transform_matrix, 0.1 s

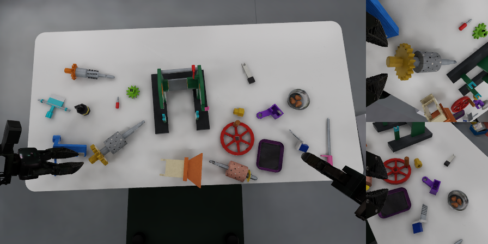R 288 -335 202, 46 27 -85, -42 -77 -47, 18. L 304 335 77, 6 -72 -69, -60 -58 55, 47. Camera 284 -8 867, 17 1 -99, -3 -100 -1
right matrix: 0.782 -0.423 0.458 0.288 -0.575 -0.772 0.270 -0.335 0.239 -0.475 -0.847 0.202; gripper: 0.018
left matrix: 0.800 -0.597 0.063 0.304 -0.379 -0.583 -0.719 0.335 0.466 0.551 -0.693 0.077; gripper: 0.047

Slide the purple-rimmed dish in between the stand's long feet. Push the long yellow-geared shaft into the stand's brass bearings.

right matrix: 0.694 -0.545 0.471 0.265 -0.699 -0.667 0.258 -0.328 0.173 -0.508 -0.844 0.190; gripper: 0.015
left matrix: 0.800 -0.596 0.061 0.304 -0.379 -0.582 -0.719 0.335 0.464 0.553 -0.692 0.077; gripper: 0.046
